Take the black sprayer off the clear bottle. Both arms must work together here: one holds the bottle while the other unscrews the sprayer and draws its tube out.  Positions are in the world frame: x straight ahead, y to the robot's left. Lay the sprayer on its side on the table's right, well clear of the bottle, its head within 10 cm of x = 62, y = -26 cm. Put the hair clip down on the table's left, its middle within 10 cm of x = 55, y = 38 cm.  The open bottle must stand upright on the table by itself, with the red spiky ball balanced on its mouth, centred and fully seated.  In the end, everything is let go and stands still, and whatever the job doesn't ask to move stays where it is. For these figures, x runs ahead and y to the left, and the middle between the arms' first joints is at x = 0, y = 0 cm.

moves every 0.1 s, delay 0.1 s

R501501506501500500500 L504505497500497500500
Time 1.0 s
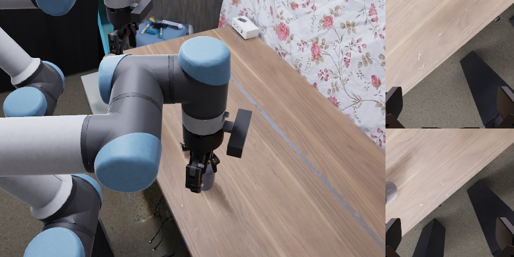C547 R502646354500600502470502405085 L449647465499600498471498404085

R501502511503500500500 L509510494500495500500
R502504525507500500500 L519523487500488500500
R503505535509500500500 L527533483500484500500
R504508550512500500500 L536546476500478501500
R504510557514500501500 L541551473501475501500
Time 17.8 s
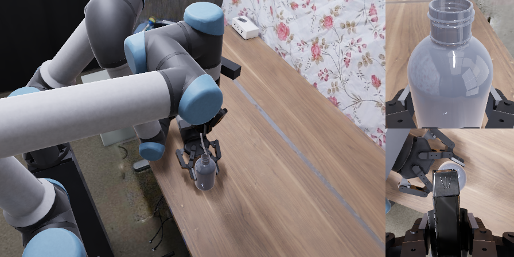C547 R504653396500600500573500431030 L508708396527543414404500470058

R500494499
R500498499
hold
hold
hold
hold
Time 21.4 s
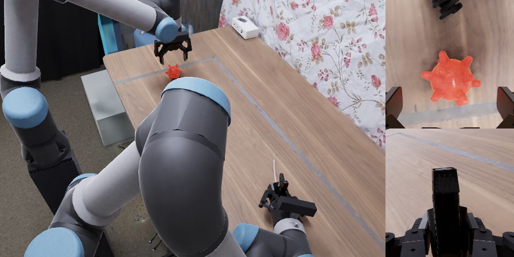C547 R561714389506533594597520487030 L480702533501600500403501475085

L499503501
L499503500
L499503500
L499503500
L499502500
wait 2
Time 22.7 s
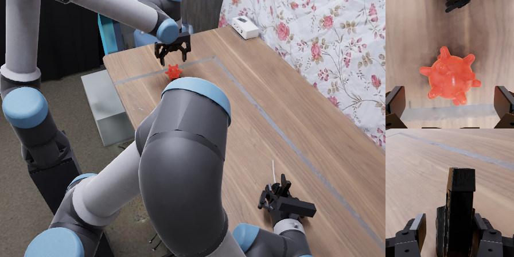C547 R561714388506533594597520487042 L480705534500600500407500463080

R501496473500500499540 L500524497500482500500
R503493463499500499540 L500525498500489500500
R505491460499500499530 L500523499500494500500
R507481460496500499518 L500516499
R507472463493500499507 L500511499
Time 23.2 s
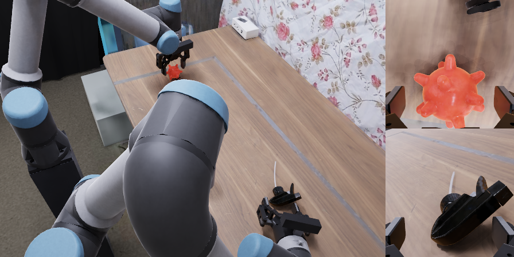C547 R560713376505533594597521487082 L480714533499600500416499445080

R506455469487501500500 L500504499500500500460
R504444473483501500500 L501500499500500500460
R503440479482501500500 L500498499500500500460
R502444482483500500500 L500498499500500500460
R502459487488500500500 L501498500500500500460
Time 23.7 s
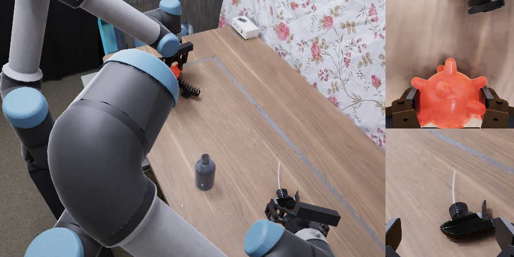C547 R561693364505552585597519483085 L480716533499600500417499445046

R501470491491500499500 L501498500500500500460
R501485495496500499500 L501499500500500500460
R502491498 L500499499500500499460
R502496499
R502497499
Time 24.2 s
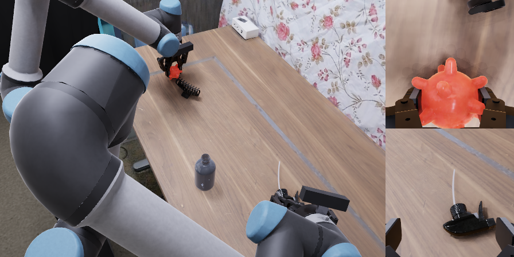C547 R561684362505560580597517482085 L480716533500600500417500445044

R501498498
R501498498
R501498499
R501498499
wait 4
L500494500
L500487500
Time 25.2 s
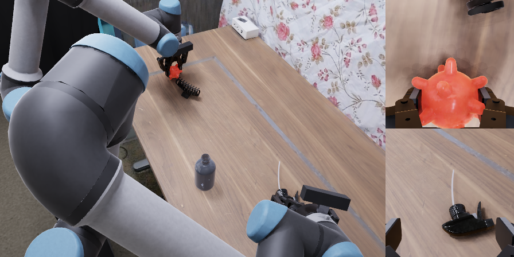C547 R562683361505560580597517482085 L480716533500600500417500445044

L500470500
L501457500
L503448490
L504448481
L508458462
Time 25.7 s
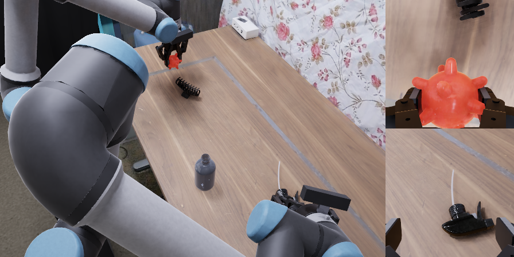C547 R562683361505560580597517482085 L480700531500600500417500445043

L510467450501501500490
L513480435
L513485429
L513489426
L513488426
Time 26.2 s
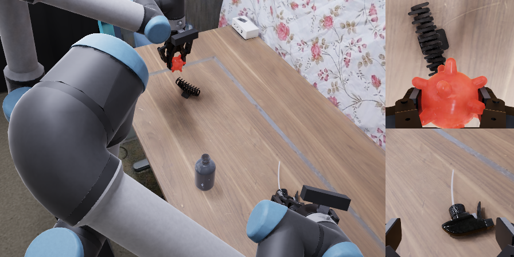C547 R562683361505560580597517481085 L485687505500600501416500446044

L513488426
L513489426500501501490
L512489426
L512489426
L512489426
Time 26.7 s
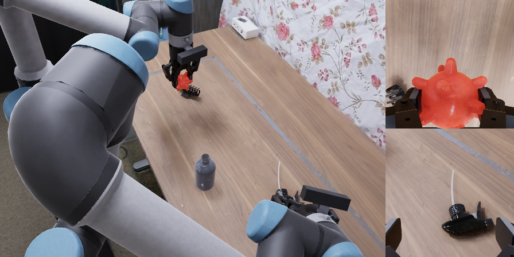C547 R562683361505560580597517481085 L490682471500600500416500446044

L512489426
L512489427
L513488427
L513488427500501500490
L514488426
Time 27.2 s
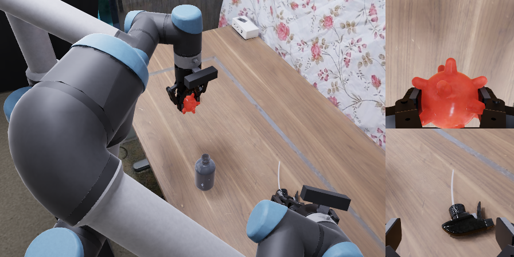C547 R562683361505560580597517481085 L496676438500600500415500447044

L512490433
L511492440
L508495459
L506497471
L503500487
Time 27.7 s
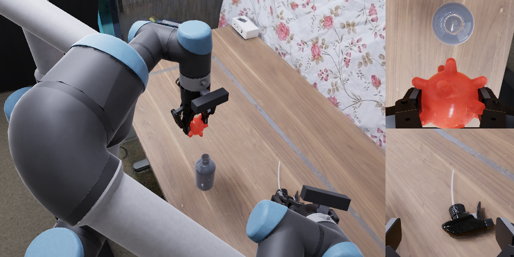C547 R562683361505560580597517482085 L500672412500600500415500447044

L501501494
hold
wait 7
L502501496
L504503493
L509506485
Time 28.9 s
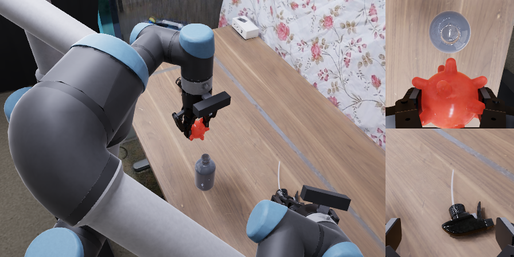C547 R562683361505560580597517482085 L501672409499600500415500447044

L513508480
L515511477
L514513478
L510514484
L507514489
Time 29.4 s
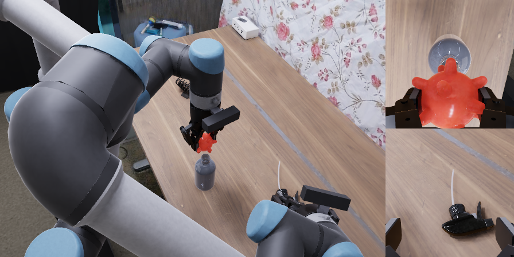C547 R562683361505560580597517482085 L506677400499600501415500447044

L503513496
L501512498
L499509500
L499507500
L499504500
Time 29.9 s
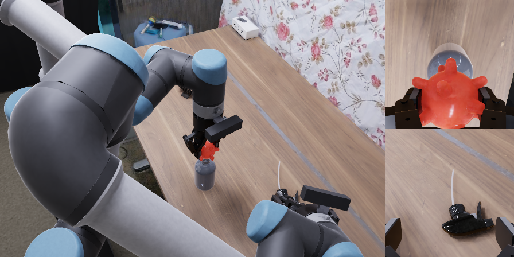C547 R562683361505560580597517482085 L507681398500600500415500447044

L500503500
hold
hold
hold
hold
L499501500500500500536
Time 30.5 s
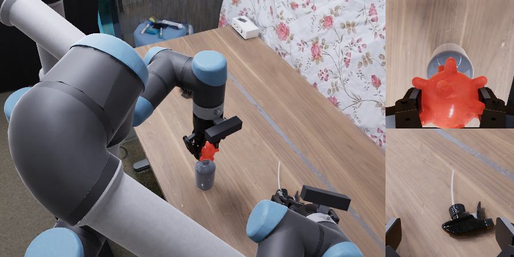C547 R562683361505560580597517482085 L507682398500600500415500447044

L499502500500500500536
L499501500500500500536
L500500500500500500528
L500494500500500500516
L500487500
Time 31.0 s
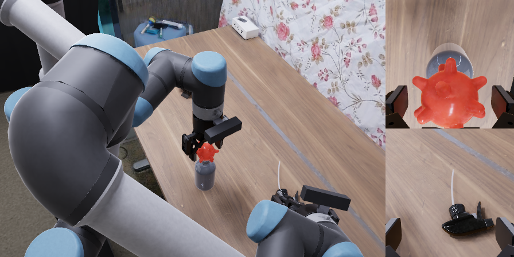C547 R562683361505560580597517482085 L507682398499600501415500447079

L500471500
L500458500
L501449500
L501449500
L501460500
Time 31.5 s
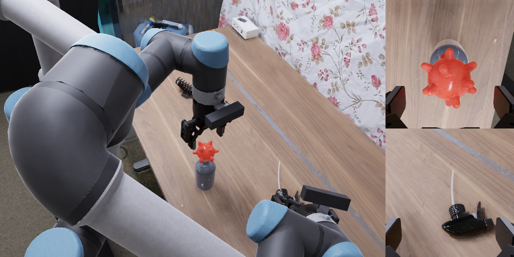C547 R562683361505560580597517482085 L507668398499600501415500447079

L500471500
L500486500
L500492500
L500497500
L500497500
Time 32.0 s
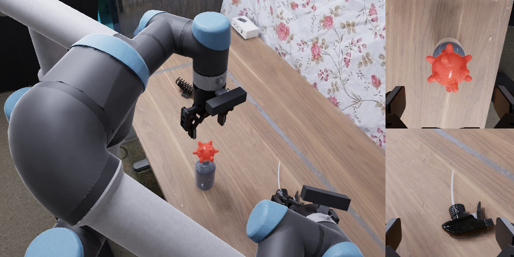C547 R562683361505560580597517482085 L507660398499600501415500447079

L500498500
hold
hold
hold
hold
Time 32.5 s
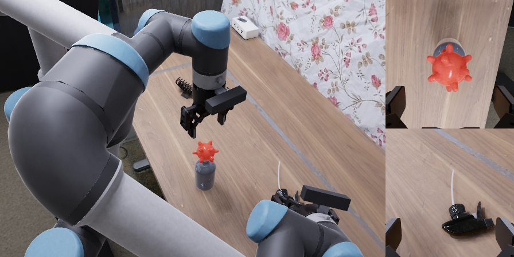C547 R562683361505560580597517482085 L507659398500600500415500447079

hold
hold
hold
hold
hold
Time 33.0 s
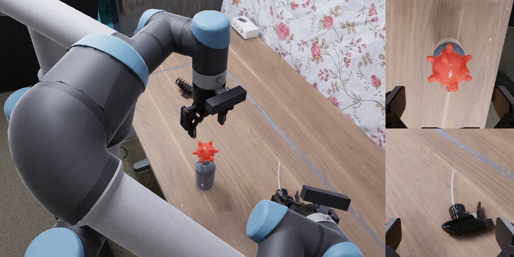C547 R562683361505560580597517482085 L507659398500600500415500447079

hold
hold
hold
hold
hold
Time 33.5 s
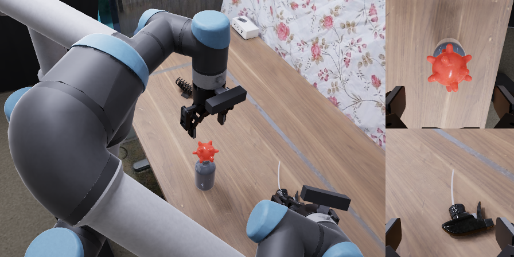C547 R562683361505560580597517482085 L507659398500600500415500447079

done
